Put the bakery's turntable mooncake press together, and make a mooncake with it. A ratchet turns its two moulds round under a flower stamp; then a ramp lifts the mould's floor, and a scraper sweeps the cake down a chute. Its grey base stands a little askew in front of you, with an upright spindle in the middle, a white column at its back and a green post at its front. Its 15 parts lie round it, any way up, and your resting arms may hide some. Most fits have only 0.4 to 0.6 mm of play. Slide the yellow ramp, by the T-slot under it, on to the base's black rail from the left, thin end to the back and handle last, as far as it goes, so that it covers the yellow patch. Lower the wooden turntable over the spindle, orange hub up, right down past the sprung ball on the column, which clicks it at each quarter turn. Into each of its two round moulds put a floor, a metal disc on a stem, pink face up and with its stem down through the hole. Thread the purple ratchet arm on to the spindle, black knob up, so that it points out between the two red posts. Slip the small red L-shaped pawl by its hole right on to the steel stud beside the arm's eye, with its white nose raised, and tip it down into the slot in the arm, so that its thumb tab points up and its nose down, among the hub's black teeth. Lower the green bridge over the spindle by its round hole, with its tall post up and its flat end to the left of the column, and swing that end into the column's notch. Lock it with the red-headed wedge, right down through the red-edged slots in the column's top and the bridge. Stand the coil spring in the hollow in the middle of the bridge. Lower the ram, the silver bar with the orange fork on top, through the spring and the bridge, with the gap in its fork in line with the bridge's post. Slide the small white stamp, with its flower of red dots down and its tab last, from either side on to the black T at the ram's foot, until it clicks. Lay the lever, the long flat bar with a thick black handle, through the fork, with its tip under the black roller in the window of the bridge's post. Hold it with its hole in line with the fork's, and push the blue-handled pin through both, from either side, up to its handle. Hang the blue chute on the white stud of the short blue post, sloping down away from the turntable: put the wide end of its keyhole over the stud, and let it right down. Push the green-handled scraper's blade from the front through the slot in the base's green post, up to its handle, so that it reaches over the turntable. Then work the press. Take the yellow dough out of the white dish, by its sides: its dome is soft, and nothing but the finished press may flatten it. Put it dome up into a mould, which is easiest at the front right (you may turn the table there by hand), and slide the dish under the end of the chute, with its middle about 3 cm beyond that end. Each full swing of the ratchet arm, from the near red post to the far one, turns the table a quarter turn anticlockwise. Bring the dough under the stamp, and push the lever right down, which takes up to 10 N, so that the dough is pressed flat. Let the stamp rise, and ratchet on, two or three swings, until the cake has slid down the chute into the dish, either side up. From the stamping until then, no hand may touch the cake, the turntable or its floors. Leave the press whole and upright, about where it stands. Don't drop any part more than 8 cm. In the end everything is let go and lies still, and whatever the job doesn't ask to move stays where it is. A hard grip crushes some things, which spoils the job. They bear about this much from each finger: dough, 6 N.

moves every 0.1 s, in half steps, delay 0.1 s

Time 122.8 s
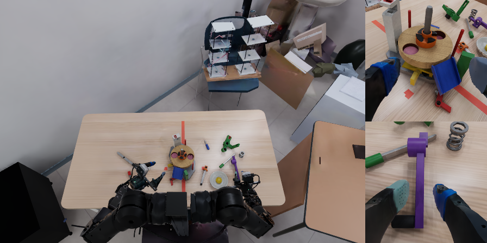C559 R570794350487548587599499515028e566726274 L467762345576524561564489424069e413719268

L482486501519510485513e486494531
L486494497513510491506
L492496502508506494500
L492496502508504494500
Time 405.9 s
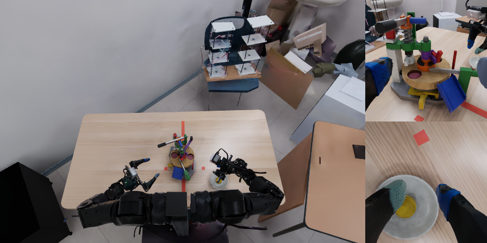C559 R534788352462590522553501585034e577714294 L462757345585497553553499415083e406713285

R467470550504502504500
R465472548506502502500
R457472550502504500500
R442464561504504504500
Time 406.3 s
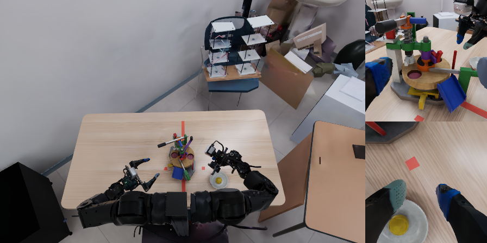C559 R528783361463590523555502584034e573717300 L462757345585497553553499415083e406713285

R459472546506502504500e482502537
R452476533504504502500e482502531
R442480527500506500500
R424474528502504504500
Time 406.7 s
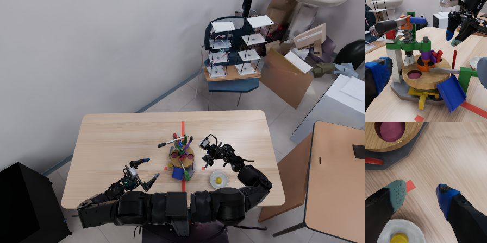C559 R521779368464590525559501581034e569719306 L462757345585497553553499415083e406713285

R443480519
R452492505504500502500
R456502497502504500500
R450504491
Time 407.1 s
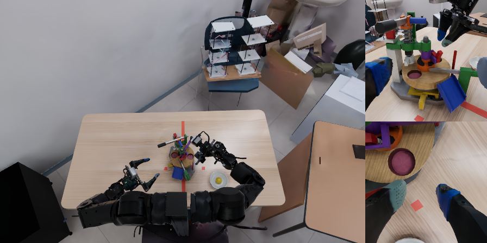C559 R511777371464589527562501579034e564721310 L462757345585497553553499415083e406713285

R458506492
R468506492500500502500
R478504495
R486510497
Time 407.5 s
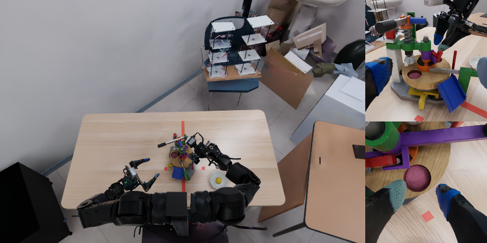C559 R505778370463589527562502578034e561723310 L462757345585497553553499415083e406713285

R490514501
R492516504
R492514504
R490514503
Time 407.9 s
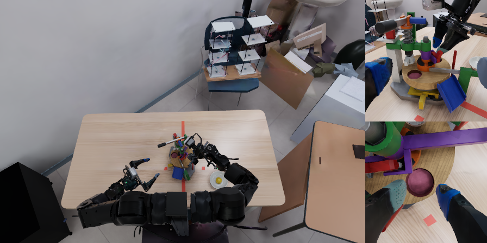C559 R503780370463589527563502578034e559724311 L462757345585497553553499415083e406713285

R490510503
R494504502
R496500502
R496500502
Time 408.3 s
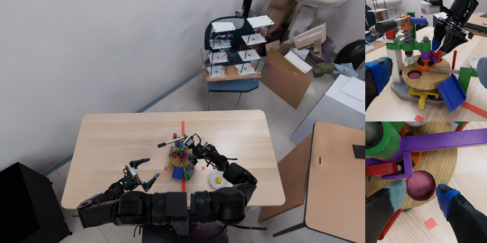C559 R503781370463589527563502578034e558725311 L462757345585497553553499415083e406713285

hold
R496500502
hold
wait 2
R497464480502500500512
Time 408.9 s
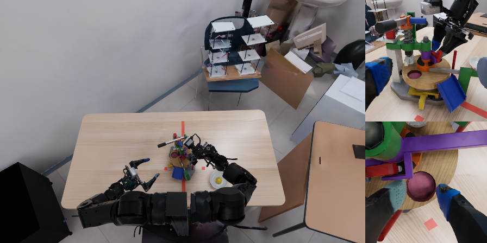C559 R502782370463589527562502578034e559725311 L462757345585497553553499415083e406713285

R498430458502500502512
R501412450502500504523
R511414453502502500518
R508408464504500502527
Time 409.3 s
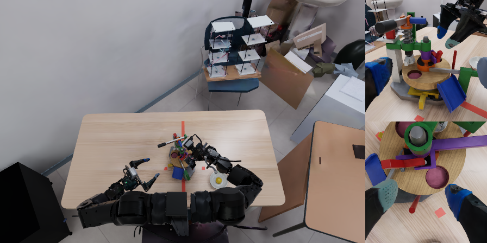C559 R501768363462588528562502579057e564722308 L462757345585497553553499415083e406713285

R505404474504500504519
R508404504504502502523
R506402532508500502515
R506412566510502505508
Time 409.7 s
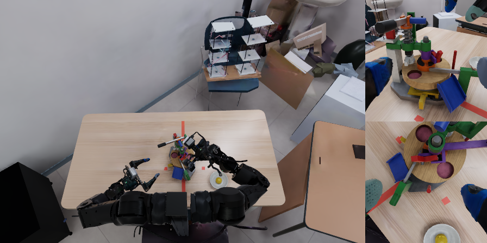C559 R501751359459587528561503579089e567718309 L462757345585497553553499415083e406713285

R505424584508502504500
R503454558506502502500
R499474524
R498494502
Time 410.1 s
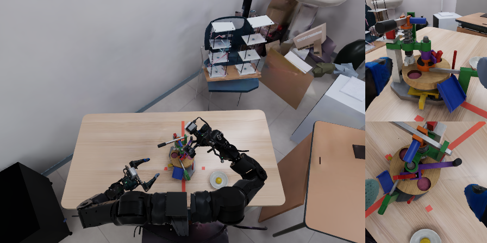C559 R503739371458585533563501578092e565715316 L462757345585497553553499415083e406713285

hold
hold
R517518485498498500495
R536538472498496500495
R552556463496498496495
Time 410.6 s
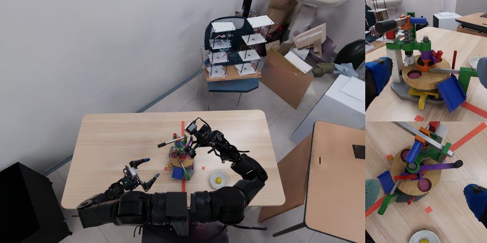C559 R503740369457584532561500580090e566715315 L462757345585497553553499415083e406713285

R540544472494502496500
R538542472494500496495
R542544470498498498495
R554558461496500496495
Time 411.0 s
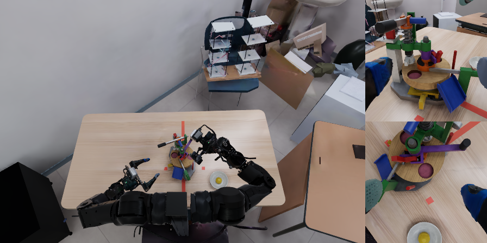C559 R510748364456585530559501581084e572714307 L462757345585497553553499415083e406713285

R540542470496500494495
R540542470494500494495
R542546468498498498495
R554558461496498494495
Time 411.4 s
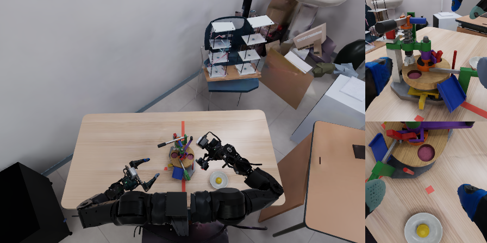C559 R516756359456585530557501582078e577712299 L462757345585497553553499415083e406713285

R540542468494500494495
R540542470494500494495
R544548466496498496495
R557560457494498494495
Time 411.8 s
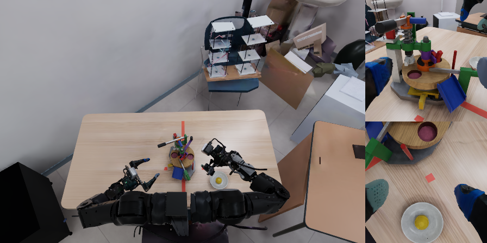C559 R523763354457585529556500583071e580708293 L462757345585497553553499415083e406713285

R540542468494500496495
R540542468494500496495
R542546466498498496495
R555558457494498494495
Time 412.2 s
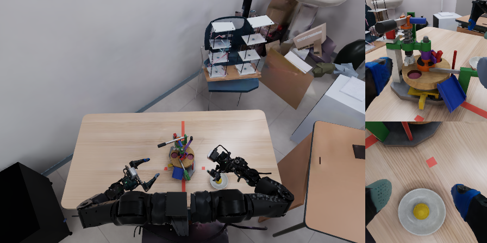C559 R530771349457586528555500584065e582705290 L462757345585497553553499415083e406713285

R538540468494498496495
R538538470494498494495
R540540470498498496495
R544546464496498496495
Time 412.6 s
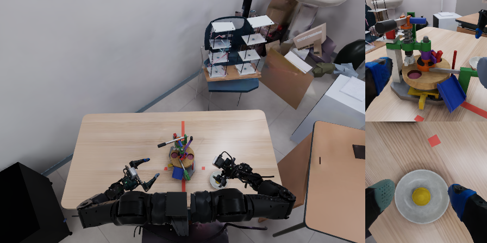C559 R536779344458587526553500585058e583704288 L462757345585497553553499415083e406713285

R538538468494498496495
R523524479496500496495
R515522489498500498495
R511524491498500500495
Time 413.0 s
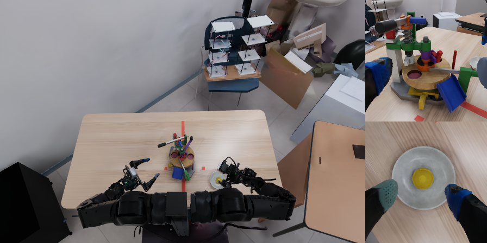C559 R542785339459588524552501585051e583704287 L462757345585497553553499415083e406713285

R509524490498500498495
R505520490498498500495
R505518490
R506518492
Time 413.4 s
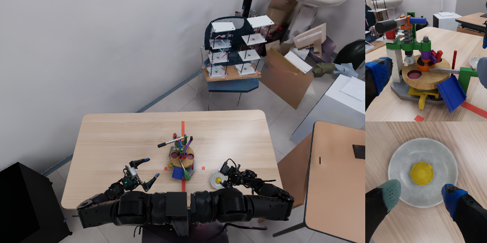C559 R543789338460589523552501586045e582705287 L462757345585497553553499415083e406713285

R504516492
R502516492
R502512494
R500508494
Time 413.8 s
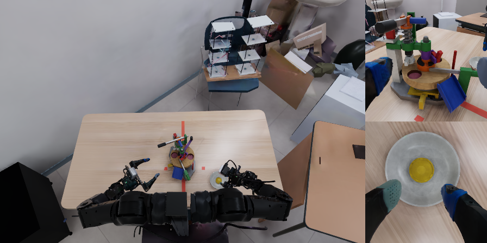C559 R544792338460589523552501586045e582707287 L462757345585497553553499415083e406713285

R500504496
R502502496
R502502496
R502502496
R502502496
hold
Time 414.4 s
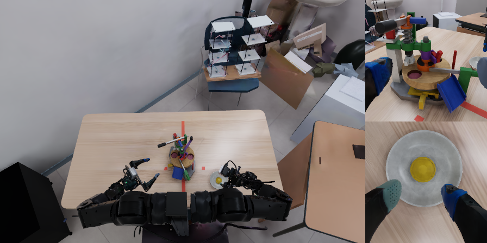C559 R544792337459589523552502586045e581708287 L462757345585497553553499415083e406713285

R498514504500502498500
R493526510502504498500
R489522509
R487514511
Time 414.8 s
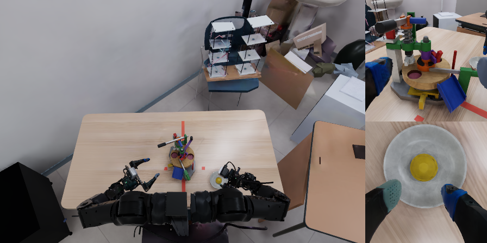C559 R544796337461589523552502585045e580710287 L462757345585497553553499415083e406713285

R489512513
R487512513
R489510511
R489510511
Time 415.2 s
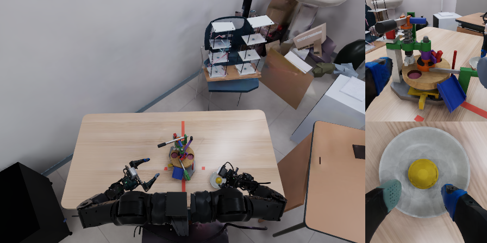C559 R543799338461589523553501585045e579713287 L462757345585497553553499415083e406713285

R491510512
R491508510
R493504510
R494502508
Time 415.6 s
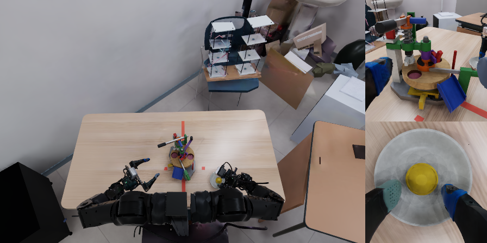C559 R542801339461589523553501585045e577715288 L462757345585497553553499415083e406713285

R494500508502502500495
R496498506502502500495
R498498504500500500495
R500498504
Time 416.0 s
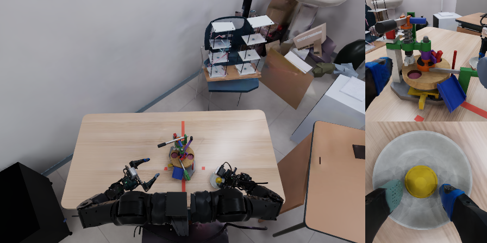C559 R541802339461589524554501584040e577716288 L462757345585497553553499415083e406713285

R500498504
R498498504
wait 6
R500500500500500502495
R500500500500500502495
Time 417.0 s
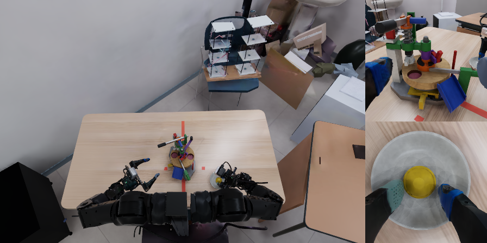C559 R541801340462589524553500585037e577716288 L462757345585497553553499415083e406713285

hold
hold
hold
hold
hold
